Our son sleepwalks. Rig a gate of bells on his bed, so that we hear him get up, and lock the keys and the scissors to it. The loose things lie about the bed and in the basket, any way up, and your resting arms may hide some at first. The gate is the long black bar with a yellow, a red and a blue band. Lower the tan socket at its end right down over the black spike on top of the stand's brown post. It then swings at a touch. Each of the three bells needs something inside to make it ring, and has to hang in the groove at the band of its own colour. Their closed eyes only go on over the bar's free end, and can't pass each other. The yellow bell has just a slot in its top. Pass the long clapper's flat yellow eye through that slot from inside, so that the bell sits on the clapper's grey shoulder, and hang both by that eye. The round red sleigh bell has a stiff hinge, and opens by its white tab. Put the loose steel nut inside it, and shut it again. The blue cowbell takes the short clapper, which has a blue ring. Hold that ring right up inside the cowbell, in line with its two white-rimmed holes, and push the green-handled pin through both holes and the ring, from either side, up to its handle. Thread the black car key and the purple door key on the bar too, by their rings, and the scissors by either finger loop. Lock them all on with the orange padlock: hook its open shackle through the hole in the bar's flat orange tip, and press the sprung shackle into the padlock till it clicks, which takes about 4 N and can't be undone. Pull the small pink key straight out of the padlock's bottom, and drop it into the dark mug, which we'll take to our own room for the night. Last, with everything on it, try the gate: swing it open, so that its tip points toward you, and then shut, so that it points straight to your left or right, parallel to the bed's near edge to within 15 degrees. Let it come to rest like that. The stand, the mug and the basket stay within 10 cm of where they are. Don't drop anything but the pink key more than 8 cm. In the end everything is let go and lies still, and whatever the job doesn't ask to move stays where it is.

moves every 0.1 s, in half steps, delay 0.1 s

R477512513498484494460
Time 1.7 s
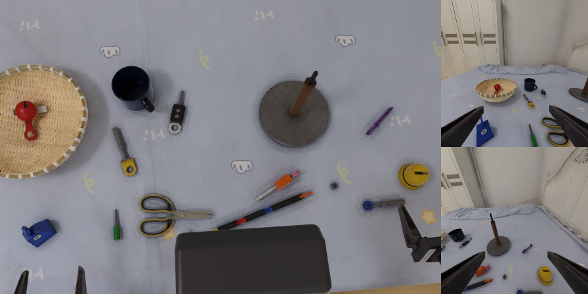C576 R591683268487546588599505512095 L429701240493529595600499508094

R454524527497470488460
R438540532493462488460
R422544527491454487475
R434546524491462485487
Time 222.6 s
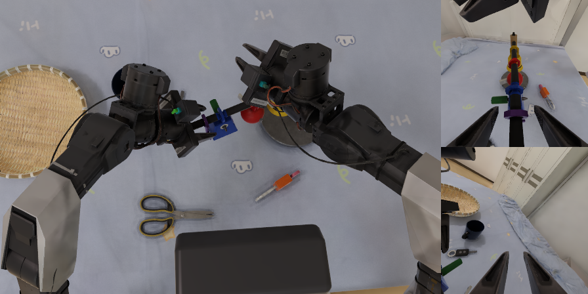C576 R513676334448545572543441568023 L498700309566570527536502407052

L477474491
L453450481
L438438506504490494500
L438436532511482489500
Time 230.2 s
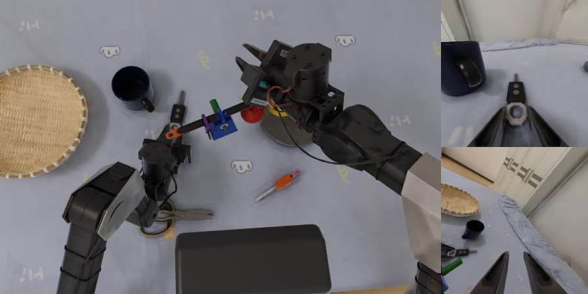C576 R513676334448545572543441568023 L476754322513550585599502483028

L501438486
L505424490
L506446494
L506468498
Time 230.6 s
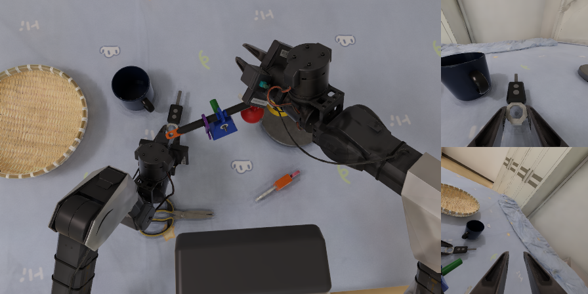C576 R513676334448545572543441568023 L476746320513551585599503483028

L504488500
L504496498
L504498498
L504498498
L504498498
hold
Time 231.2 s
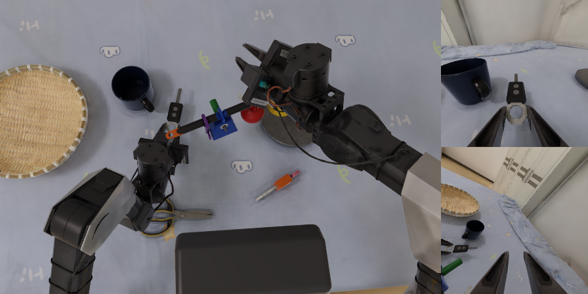C576 R513676334448545572543441568023 L476743320513550585599502483028

hold
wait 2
L487470481495492488490
L474442464488484473490
L467420454488482469490
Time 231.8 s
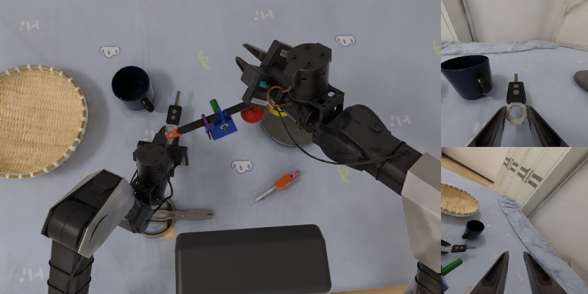C576 R513676334448545572543441568023 L474741316513555583599493489028

L467410454492480467490
L469424454490478469490
L472432458488478469490
L478440465488478469490
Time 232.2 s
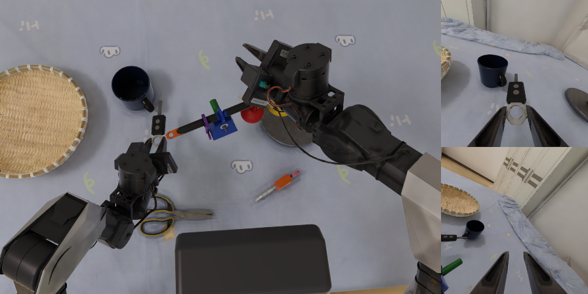C576 R513676334448545572543441568023 L469730308513559580596473505028

L480446471490478471490
L485452477490478473490
L489458481488476471490
L493458490488476471490
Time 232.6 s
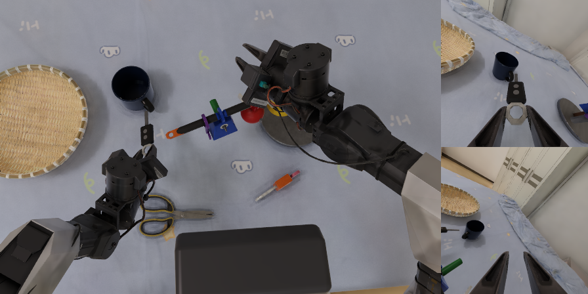C576 R513676334448545572543441568023 L465723301512565575587456524028

L494458494488476473490
L496462498488476473490
L498464500488476471490
L500468500488476471490
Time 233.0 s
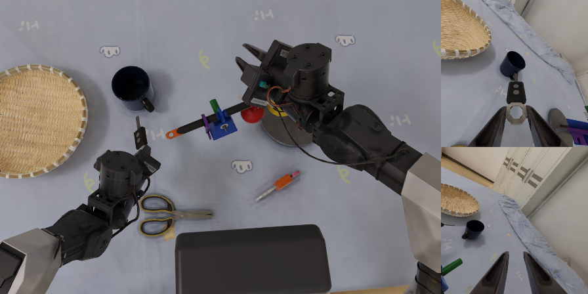C576 R513676334448545572543441568023 L464717299512571570570444545028

L500470500488476473490
L502472502488476473490
L502474502486476473490
L504476502486478471490
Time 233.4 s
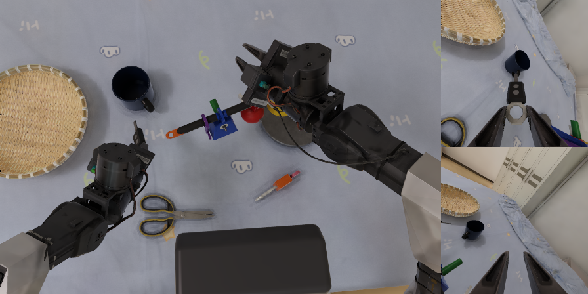C576 R513676334448545572543441568023 L465713298515576564546438563028

L502478502486476471490
L502480502486476473490
L504482502484476473490
L504482502484476473490
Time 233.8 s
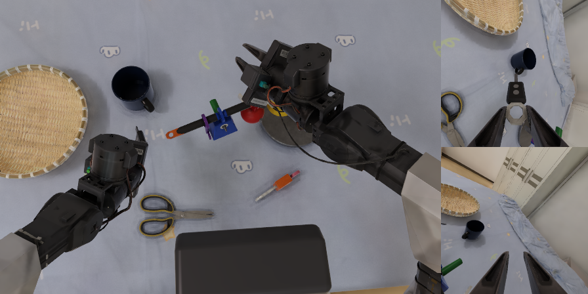C576 R513676334448545572543441568023 L466710298519579559524438575028

L506484502484476473490
L506484502483478475490
L508484502481478475490
L510482505479476475490
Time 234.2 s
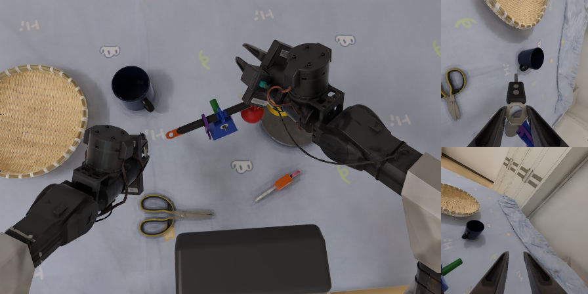C576 R513676334448545572543441568023 L468706297526581552496447585028

L510482505479478475490
L512482507479478475490
L510480507477478477490
L512484507483486483490
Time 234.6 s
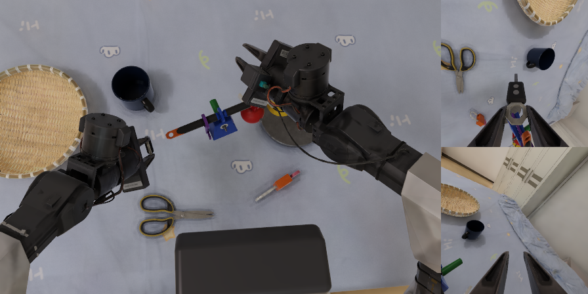C576 R513676334448545572543441568023 L470702298534583544473463589028

L511490509489492491490
L512496507490494493490
L514496507492494494490
L514498505492494494490
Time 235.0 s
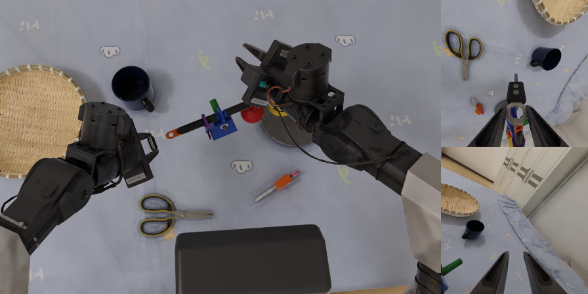C576 R513676334448545572543441568023 L472699299536584541465471589028

L516496505492496494490
L510500503
L504502502
hold
